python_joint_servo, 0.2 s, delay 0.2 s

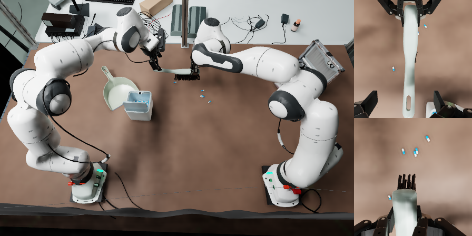R joints 36 30 3 -86 9 123 124, 551 -41 238, -1 19 -98, -100 -2 1, 37. L joints -7 16 -27 -102 -12 126 63, 551 134 307, 1 -34 -94, -100 -2 0, 90. Camera -215 9 1233, 43 3 -90, 2 -100 -2
right.servo_j([0.620, 0.531, 0.058, -1.493, 0.156, 2.138, 2.165])
right.gripper.move(0.037)
left.servo_j([-0.126, 0.271, -0.465, -1.775, -0.204, 2.203, 1.101])
left.gripper.move(0.090)

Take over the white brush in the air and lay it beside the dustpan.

right.servo_j([0.620, 0.531, 0.058, -1.491, 0.151, 2.138, 2.167])
right.gripper.move(0.000)
left.servo_j([-0.140, 0.302, -0.467, -1.798, -0.194, 2.256, 1.096])
